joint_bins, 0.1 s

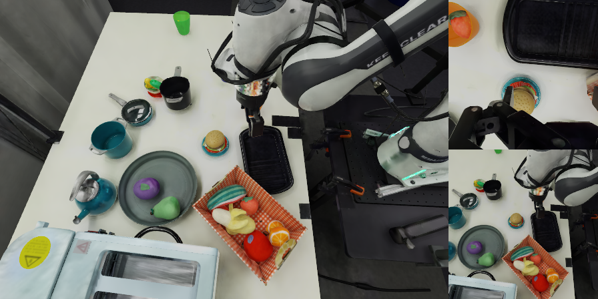R joints -1 3 -1 -134 -5 136 -13, 501 -28 205, -3 -6 -100, -25 97 -5, 87. Camera 551 340 746, 2 -45 -89, -100 -5 0

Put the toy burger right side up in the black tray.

128 135 128 133 128 130 128 253
